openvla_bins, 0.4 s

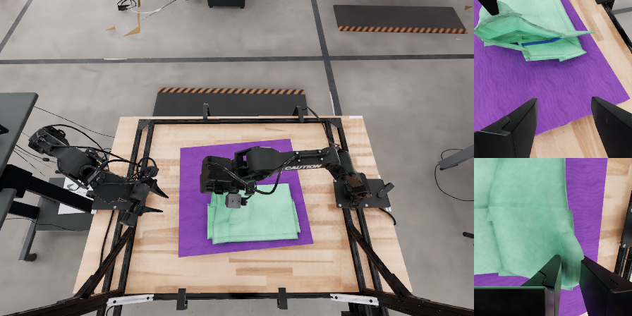R -60 108 739, -47 40 79, -88 -12 -46, 12. L -234 142 689, 70 45 55, -25 88 -41, 39. Camera 928, -1 -42 -91

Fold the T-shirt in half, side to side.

142 122 119 128 128 127 0 128 128 128 128 128 128 127
